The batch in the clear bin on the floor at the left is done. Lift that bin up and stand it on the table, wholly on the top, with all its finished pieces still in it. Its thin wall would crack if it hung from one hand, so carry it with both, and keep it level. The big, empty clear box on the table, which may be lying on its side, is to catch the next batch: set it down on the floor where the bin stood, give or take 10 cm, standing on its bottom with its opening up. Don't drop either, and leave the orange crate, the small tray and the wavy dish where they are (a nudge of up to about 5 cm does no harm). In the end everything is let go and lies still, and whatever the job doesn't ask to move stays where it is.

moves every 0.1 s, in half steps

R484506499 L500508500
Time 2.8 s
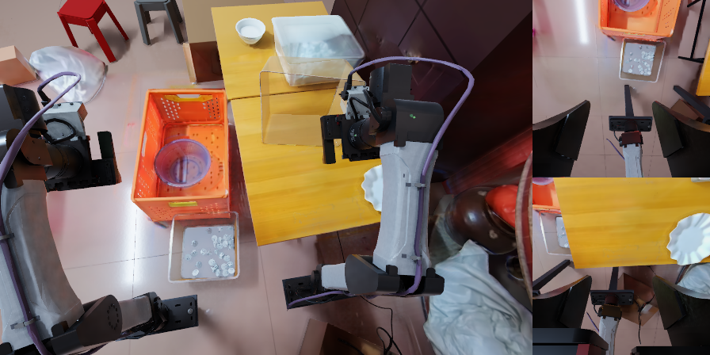C564 R554634328493590544599501515087 L417633308491588546598501517087

R466512496502500500500 L500518500
R434524494504502502500 L500536498
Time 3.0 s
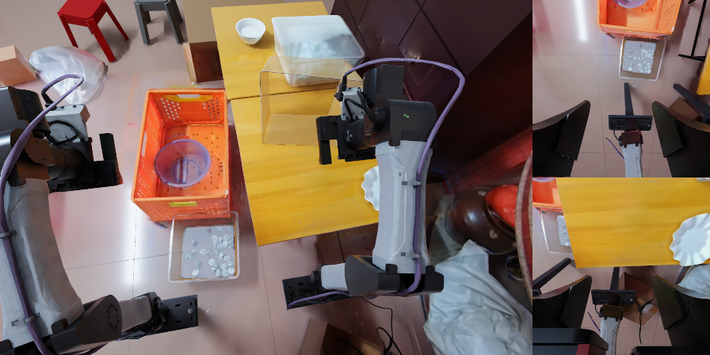C564 R551637328492591541599501517087 L417636307492590543599500517087

R411526489508504504500 L498540498
R387524487516510505494 L498552496508502502494
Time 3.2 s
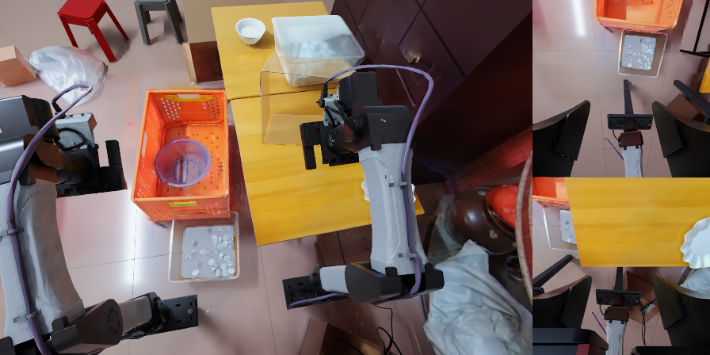C564 R542641326490591540598502520086 L418642306493591541599500517086

R373524489520514505494 L496560500512502503494
R363530494520518507495 L492580502512504501494
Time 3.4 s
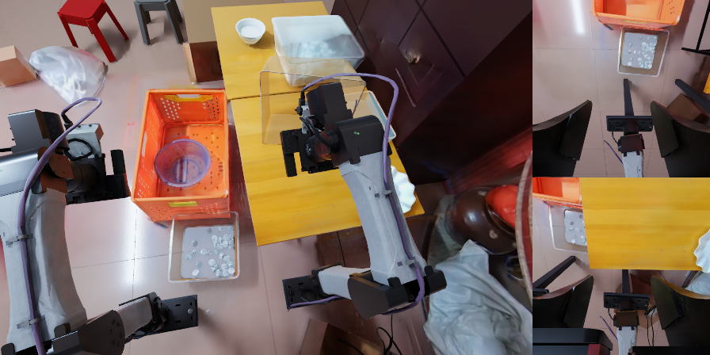C564 R530645324489590542598501522082 L418649304494592539599499517082

R362534500521522509500 L490592507512504501500
R362536504521526509500 L489598513514504501500
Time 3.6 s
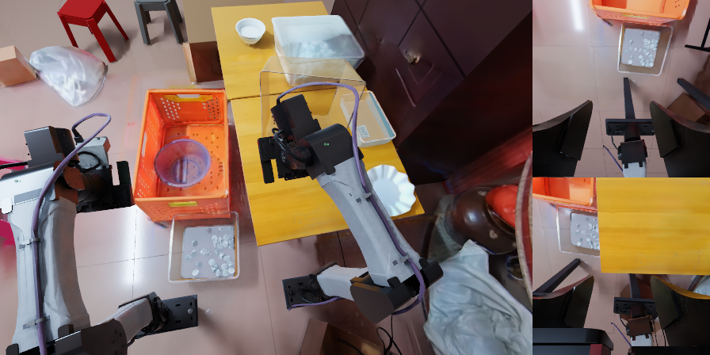C564 R518648322488589544598502522081 L418659302494593537599499517080

R360538506521526509500 L489598517516506501500
R358550508519526509495 L489596519518506503500
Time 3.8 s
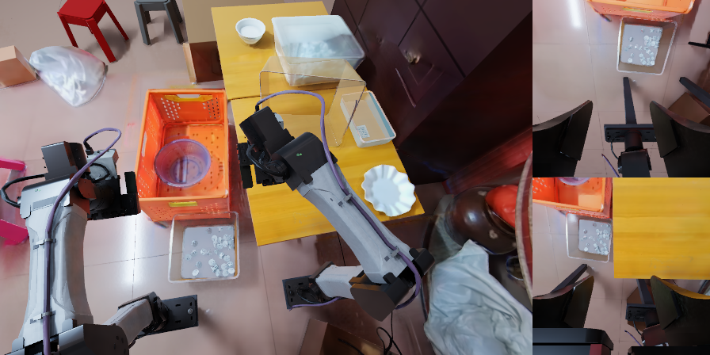C564 R506651320488587548598503521080 L418670301495593536599498517080

R360562508517526509495 L487596521520506503500
R368576504517524509495 L489598521520506503494
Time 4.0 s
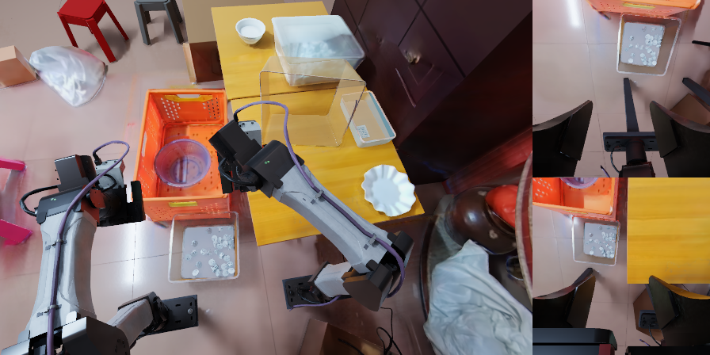C564 R494657319488586549598503518077 L418680300496593535599498516079

R372582502519522509500 L487596523520506501494
R385600495519520509500 L487596525520506501494
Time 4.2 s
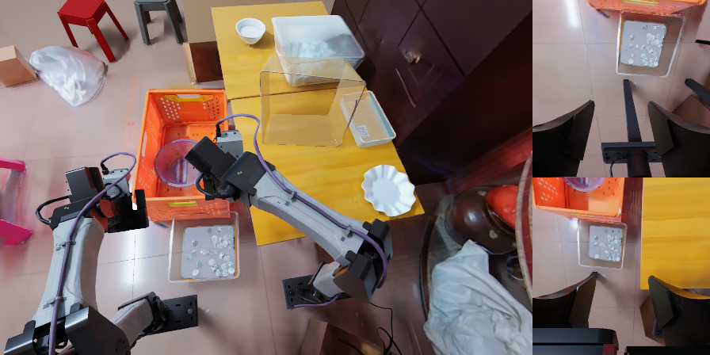C564 R484665317489585552599503516075 L418689299497593536599497516074

R395612492517520509500 L486600527518506501500
R417626489517518509500 L487610525514506501500
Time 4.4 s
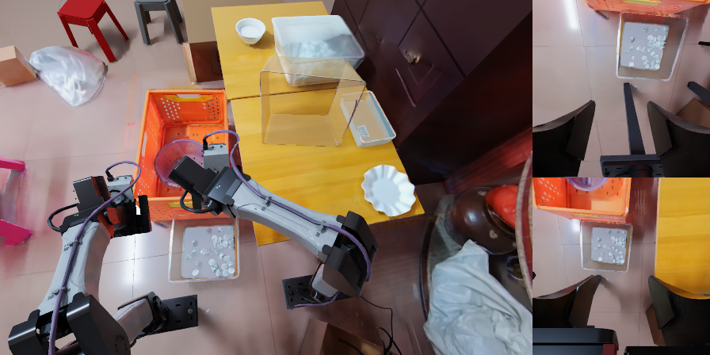C564 R477676315490584553599503515075 L418698298497593537599497515073

R429632488517516511500 L487614523512506499500
R449638485517514511495 L487612523514506499500
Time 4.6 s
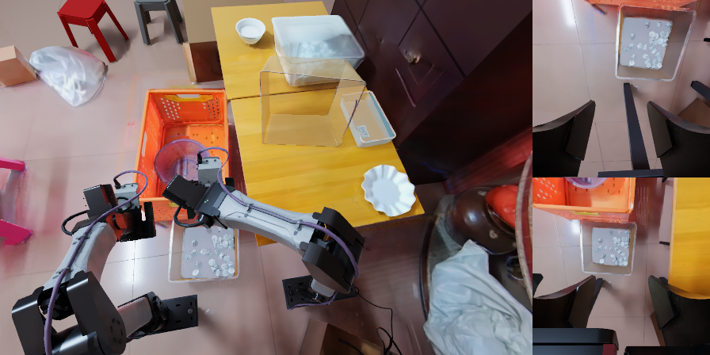C564 R473688312491583555599502513074 L418709297499594535599496515073

R459640484515512511495 L485610525516506501500
R471642484515512511495 L486608527518506501494
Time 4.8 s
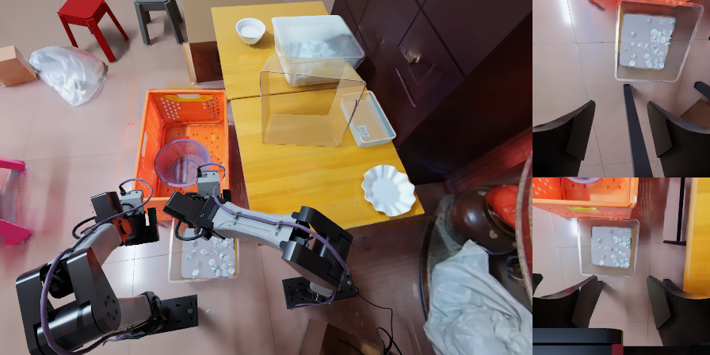C564 R471700309492583556599502512070 L418719296500594534599495514072

R479644483515510513500 L486608527518508501494
R485646481515510513500 L484606529518506501494
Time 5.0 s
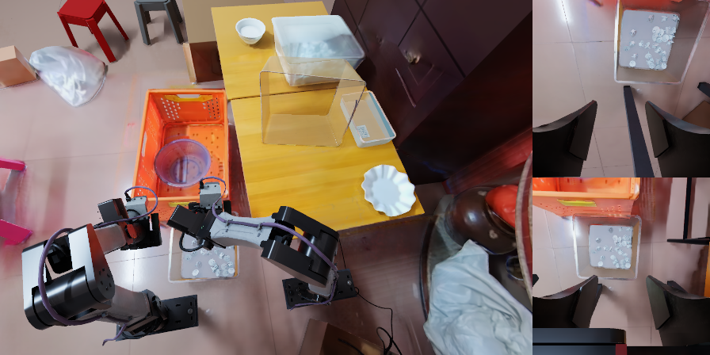C564 R471713306492582557599502511069 L418730295501594534599494514067

R485646479513508513500 L484604529518506503500
R483644479513508513495 L484604529518506503500
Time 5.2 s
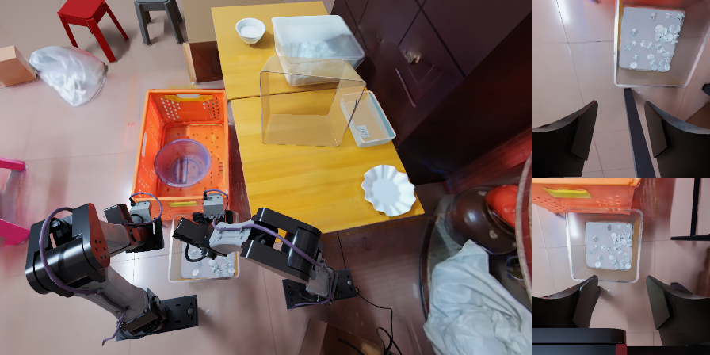C564 R472726303492582557599502510068 L417739294502594533599493513065

R487644479513508513495 L484602529518506503500
R497644482513508513495 L484604527518506503500
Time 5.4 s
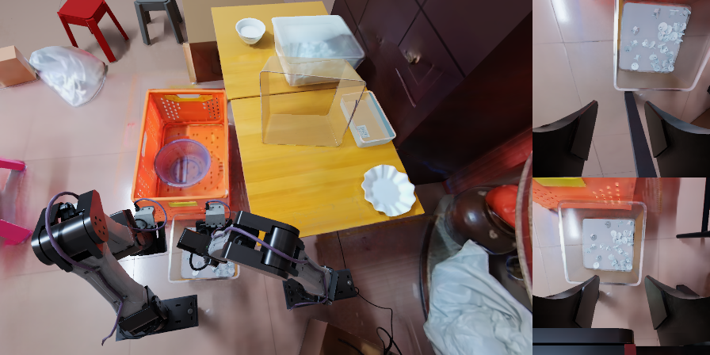C564 R472739300492581558599503510064 L418749293503595532599493513065

R505646486513506511500 L482604531518506503500
R519644491513506511500 L478606537520506503494
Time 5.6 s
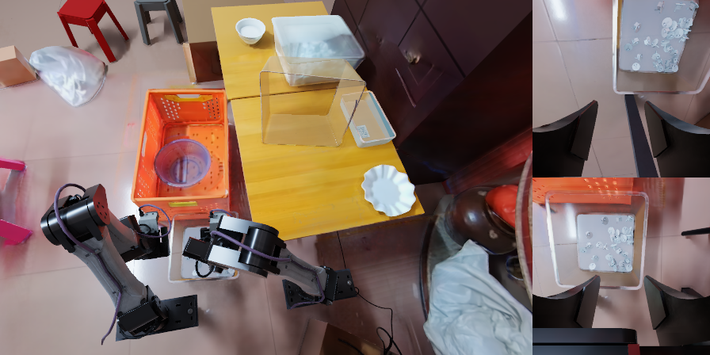C564 R474752298492581558600503509063 L418759292504595532599492512064

R528644496513506511500 L476608539520506503494
R538638502511506511500 L482606531516506501494
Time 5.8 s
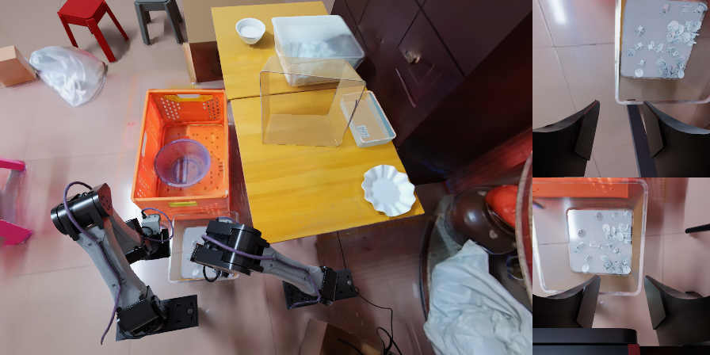C564 R478765296492580559600503509063 L417768293503594534599492512060

R544634505511504511500 L485604525514506499500
R539616512511504511494 L491588519512506499500
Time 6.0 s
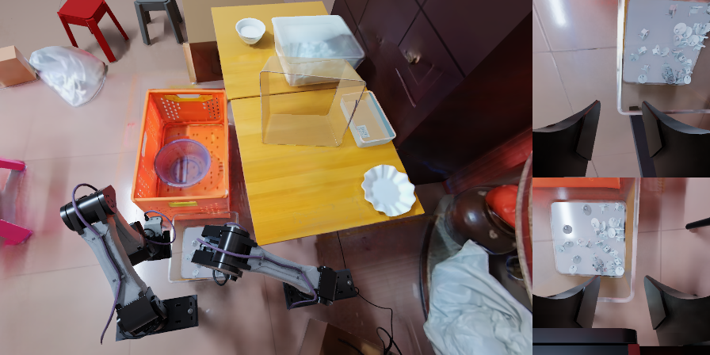C564 R485777295493581559600503509062 L416777294503594535599492511058

R529600516511504513494 L495578512510506497500
R515572521511504513495 L496558508508506498500
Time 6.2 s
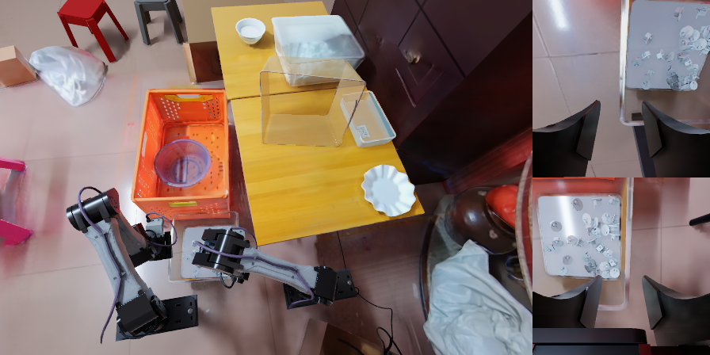C564 R488786294491580559600505508058 L415783295503593537599493510058

R511552523511504509500 L498546506506506498500
R505526522508502506500 L502526502506504496500
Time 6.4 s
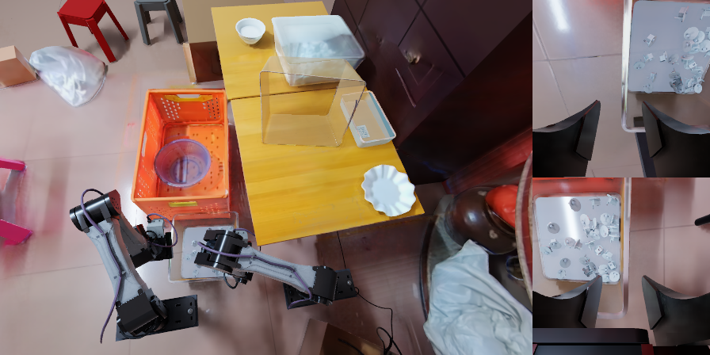C564 R488790295489579560599508508057 L414787296503593538599493509058

R503510518508502502500 L504514502506504496500
R505502514506502500500 L506508498504504496500
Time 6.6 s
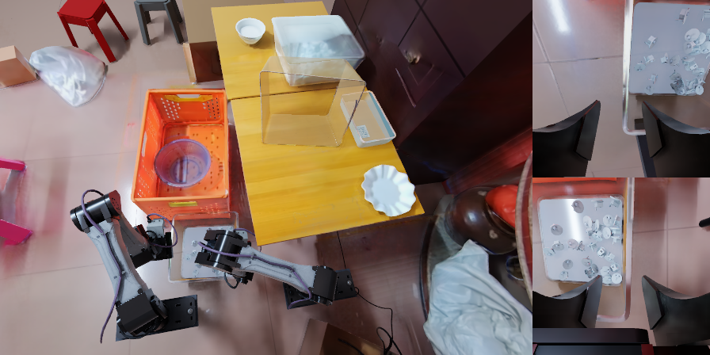C564 R487790295487578561599510508057 L414787296503592538599493509058

R511504513506502498500 L508506498
R515504511506502496500 L508506496
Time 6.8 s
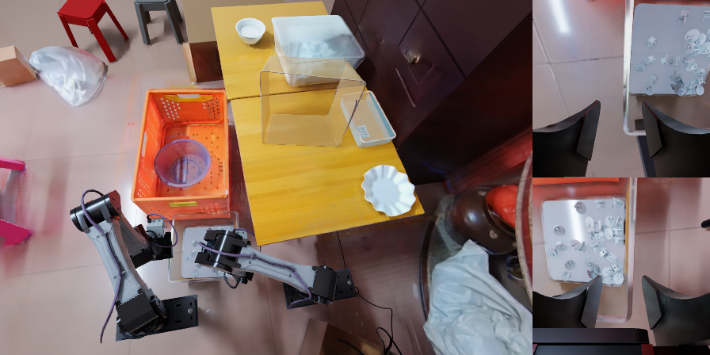C564 R487790296487578561599511508057 L414787296503592539599494509058

R517506511504502494500 L510508495
R519506509504502494500 L508506496
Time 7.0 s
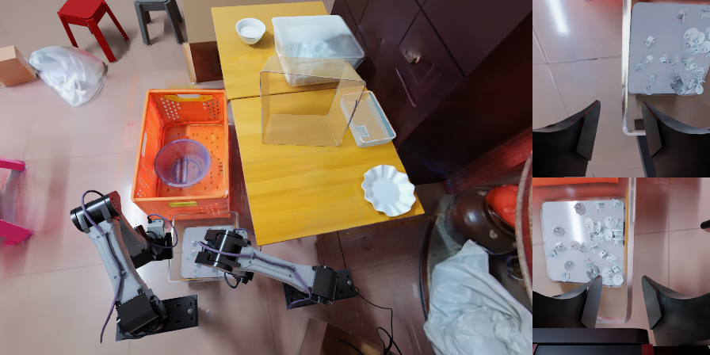C564 R487790296487578562599510508057 L414788296504592539599492508058

R514504507504502494500 L504504498
R510502503
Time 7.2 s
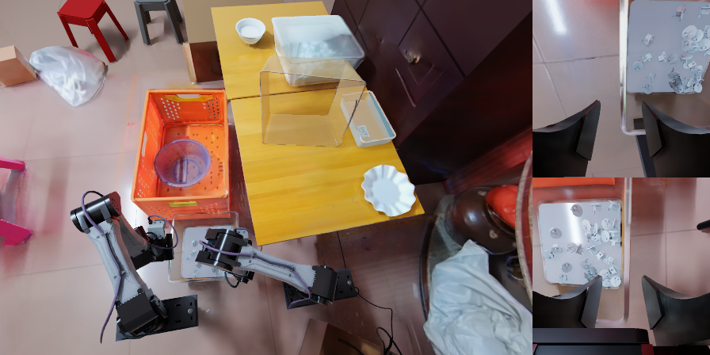C564 R488791297488577562599509507057 L415788295505592539599491508058

R504500502
R504500500
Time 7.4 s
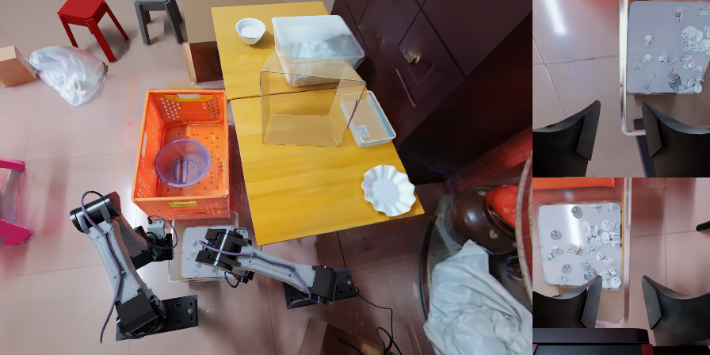C564 R488791297489577563599509507057 L415788296505592539599491507058

R506502498
R506502496
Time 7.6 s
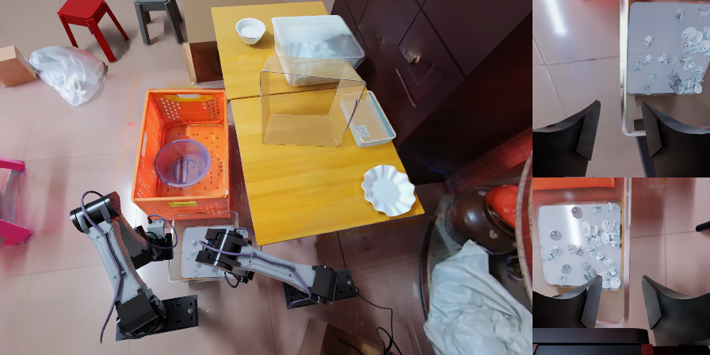C564 R488791297489577563599509507057 L415788296505592539599491507058

R504502496
R504502496
hold
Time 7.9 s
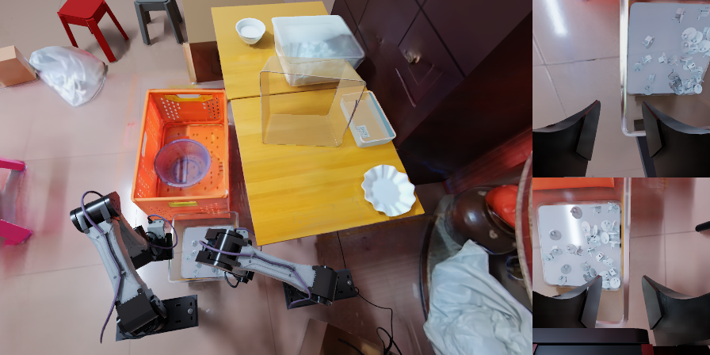C564 R488791297489577563599509507057 L415788296505592539599491507058

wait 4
R498508506 L502510504
R499516512 L504520508
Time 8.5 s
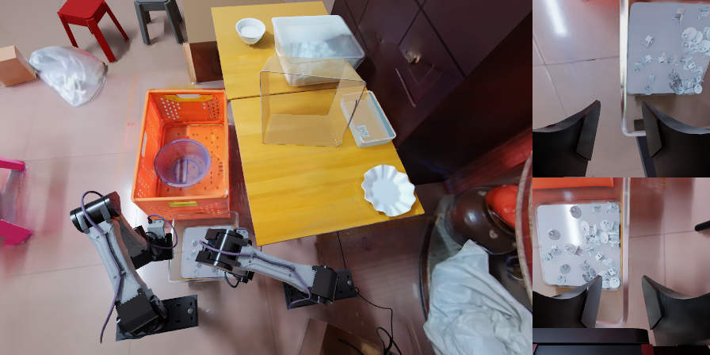C564 R488791297489577563599508507057 L415788296505592539599491507058

R497532524 L509540512
R498542536 L513552517
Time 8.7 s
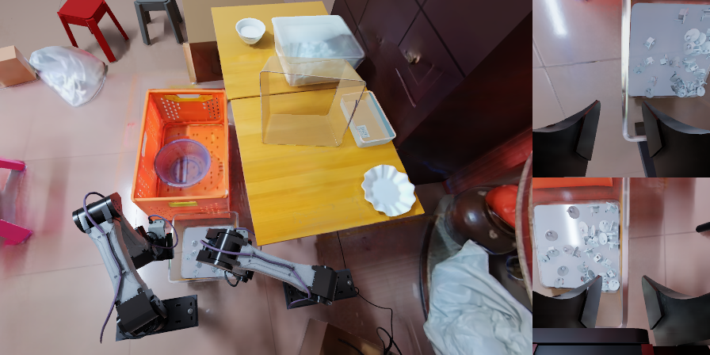C564 R489794299490577563600507507057 L414792297505592540599492507058

R497554546 L517566521
R493558549 L521572523
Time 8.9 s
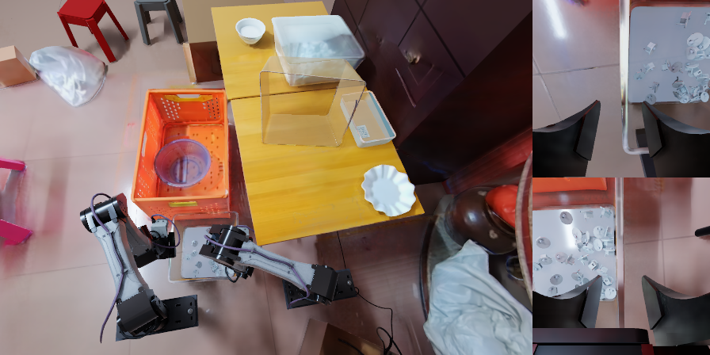C564 R490799303493576564600506505057 L415797300506591541599491506058

R487556545496494504492 L521572519496494498490
R482552539496492506492 L519566513494494498490
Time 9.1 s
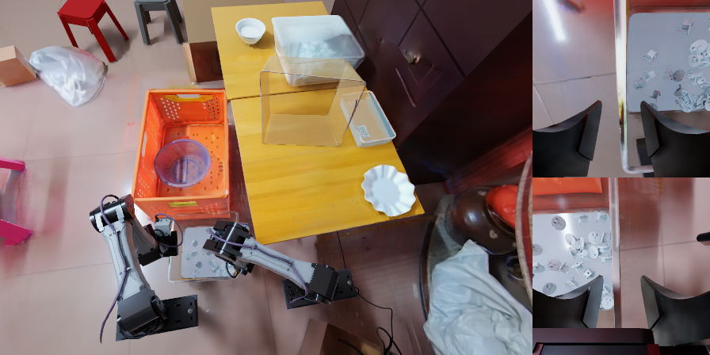C564 R491804307494576564600505504051 L416803303506590542600491505052

R480540531496492506488 L516552503492492498488
R477530525496492508493 L516544497490494499493
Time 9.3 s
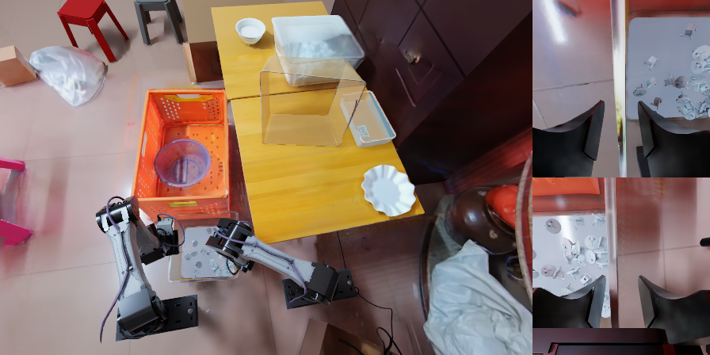C564 R491808309494577564600504505045 L417807305506590543599491505045

R477514515496492508492 L513528489488494499492
R478506507496494508500 L511516485488494499495
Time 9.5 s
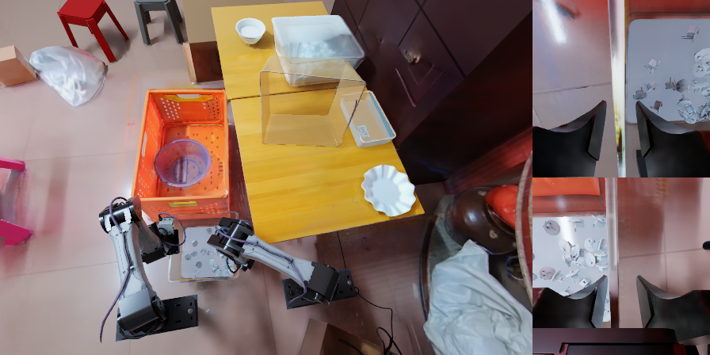C564 R490809310493577564600504505040 L417809306505590543599491506040

R480502503496494508491 L509510481490494499491
R480500503496496508493 L509508481490494499493
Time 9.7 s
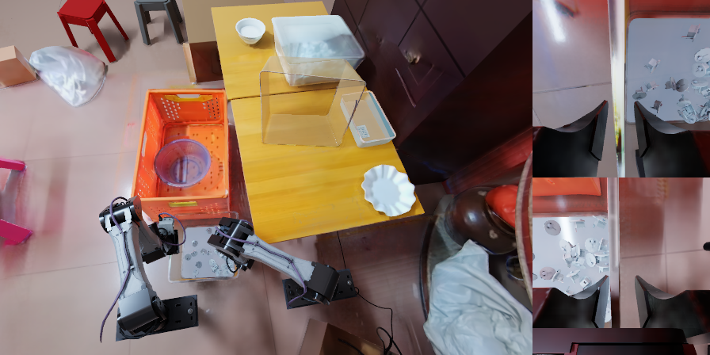C564 R490809311493577564600504506035 L417809305505590542599491506035

R482500501496496508488 L509508483490496499488
R484500501496496508491 L509506483490496501491
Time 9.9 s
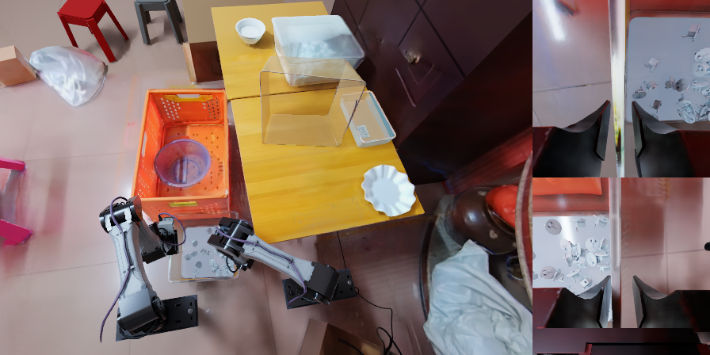C564 R489809310492577563600505506027 L417809305505591541599491507028

R486500503498496508470 L507506486492496500470
R488500505498498506475 L505506490494498500475
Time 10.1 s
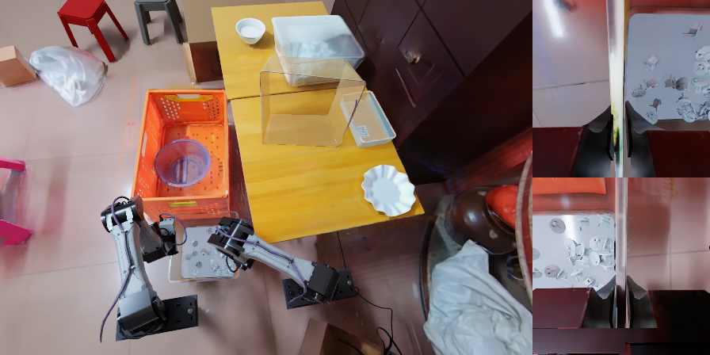C564 R488809310489577562599508506008 L418809305505591540599491508008

R494500502500500502489 L504504492496498500489
R500500500502496496495 L500504492
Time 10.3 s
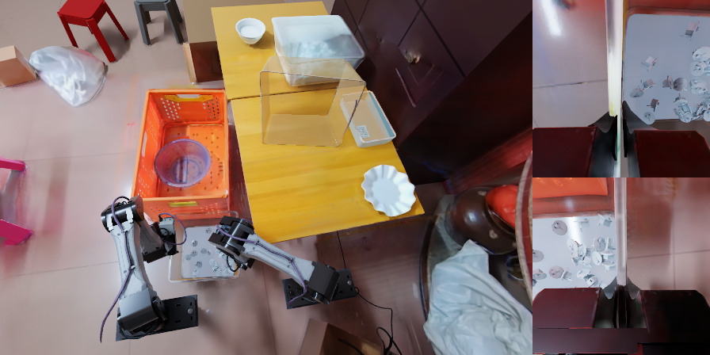C564 R488809311489577562599510505005 L418809305506591540599490510004

R498486492502496496495 L495490486
R495474486502496496495 L493476482
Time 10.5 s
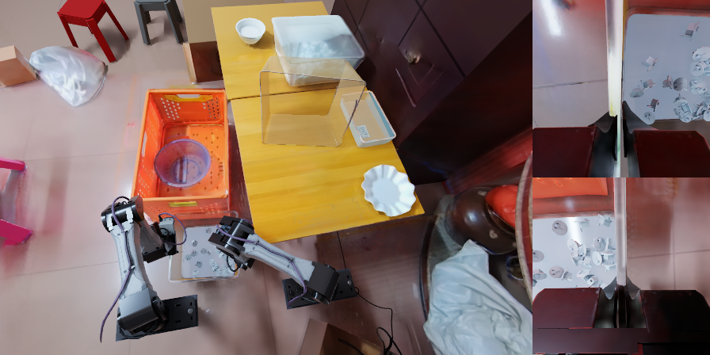C564 R488809311488577562599511505005 L418809304506591540599490510004

R491460481502496496495 L487462481
R487446479502496494496 L485448477
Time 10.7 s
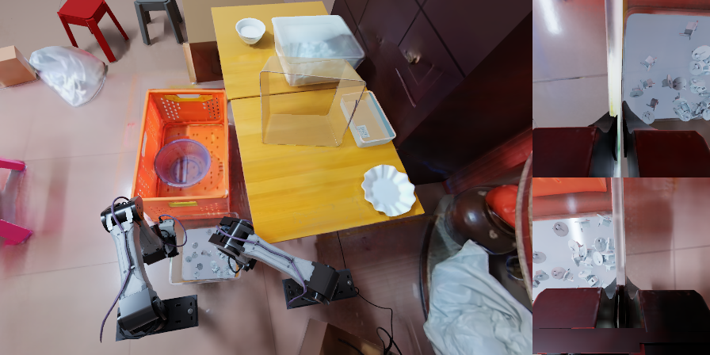C564 R489808308487579560599512505004 L420808301506592538599489511004

R477436485506494492496 L475442489502506504497
R470432502510498493496 L469438510508508506497
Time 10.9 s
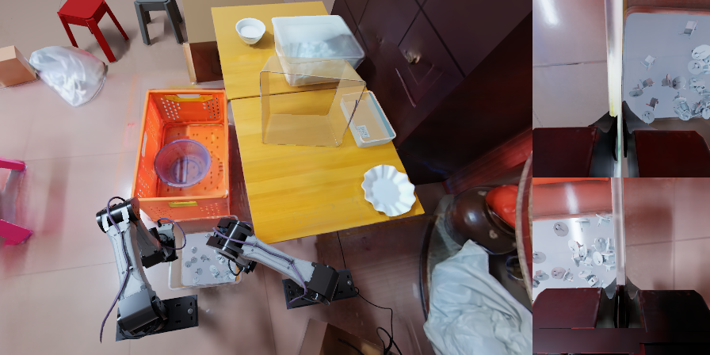C564 R488806305487580558599512506004 L419806296506593535599489513004

R473444514514500493496 L469450526510510507497
R479454517514500493496 L476460531510510507497
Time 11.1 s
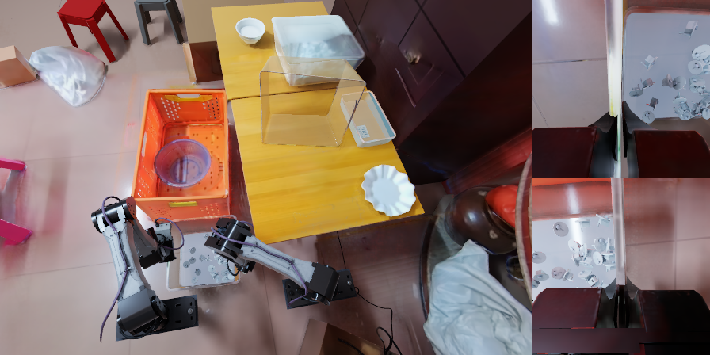C564 R487804305486580558599513506004 L418804296506594535599489513004

R483462519514500493496 L480470533510512505497
R485464519514500493496 L482472531510510505497
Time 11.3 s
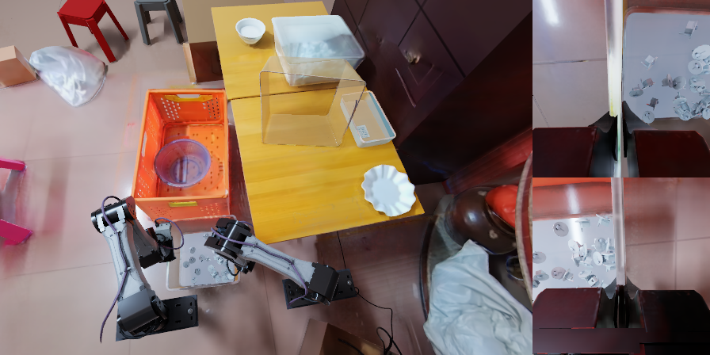C564 R487804305486580558599513506004 L418804296505593535599489513004

R485464519514500493496 L482472531510510505497
R485464519514500493496 L482472533510510505497
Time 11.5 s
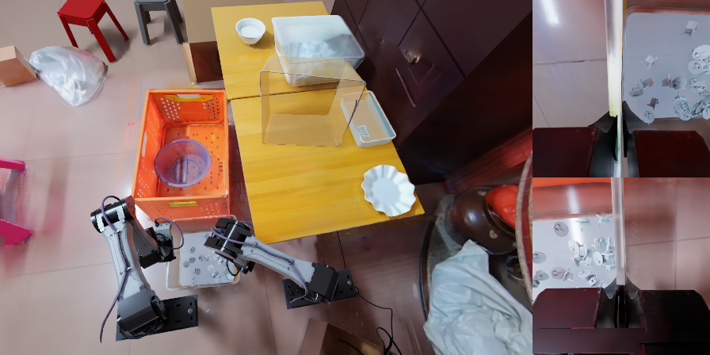C564 R487803305486580559599513506004 L418803296506593536599489512004

R485466519512500493496 L484474531510510505497
R489476517510498493496 L487482525508508506497
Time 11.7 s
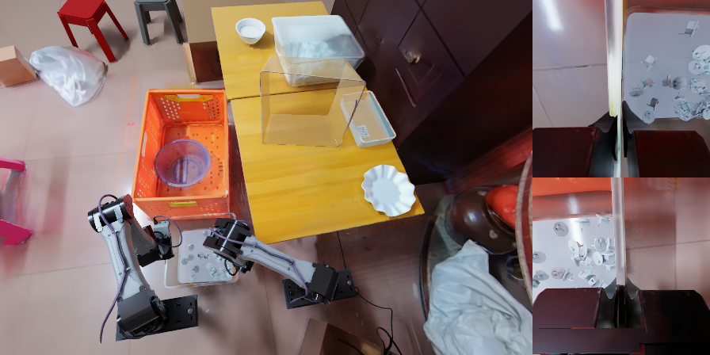C564 R485801306487578561599512505004 L416801299506592538599489511004

R494488508506496494496 L493492512504506504497
R500496500504496494496 L498500500502504504497
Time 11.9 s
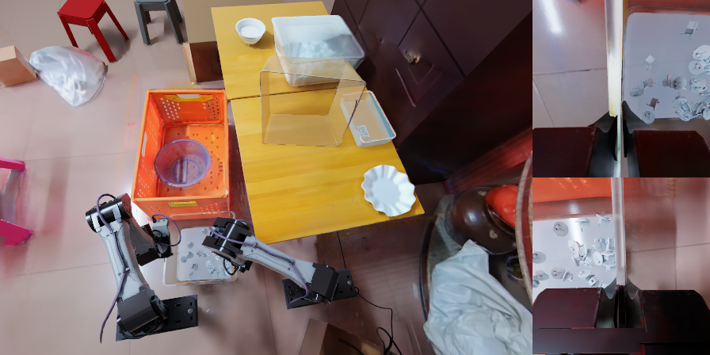C564 R485800307488577563599512504004 L416800300506592539599489510004

R502500498502496494496 L500502496
R502500498502496494496 L500504496
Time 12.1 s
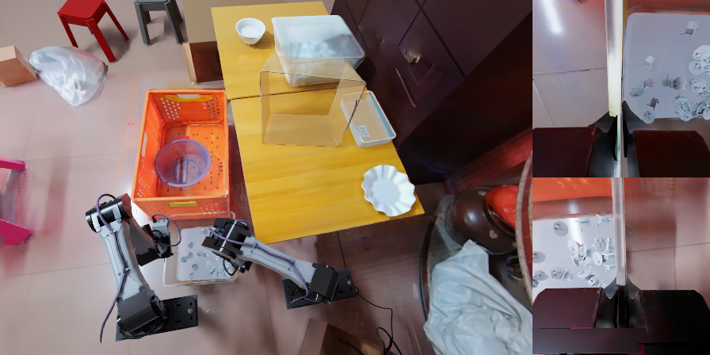C564 R485800307488577563599511505005 L416800300506592539599489510004

R502500500500496494496 L500504498
R504500500500496496496
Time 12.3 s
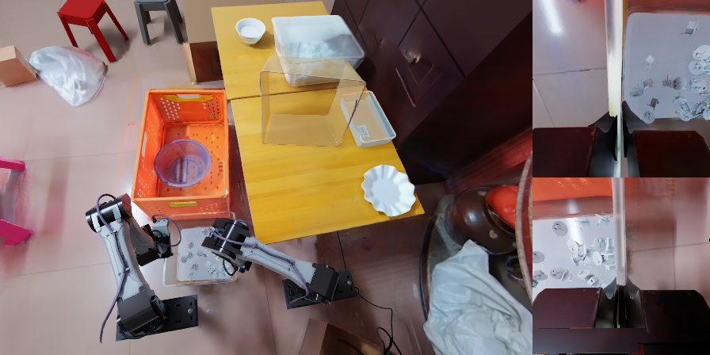C564 R485800307489577563599511505005 L416800300506592539599489510004

R504500500500496496496
hold
hold
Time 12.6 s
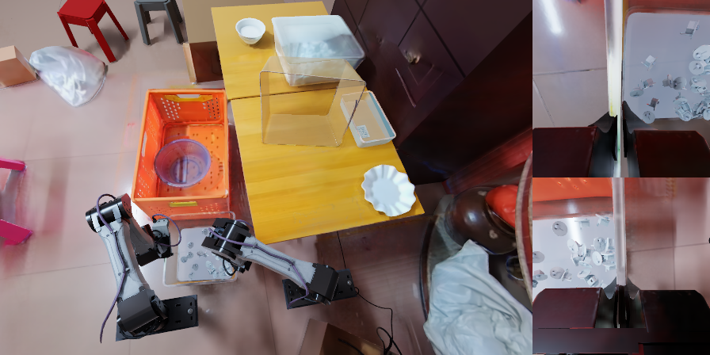C564 R485800307489577563599511505005 L416800300506592540599489510004

hold
L500504498
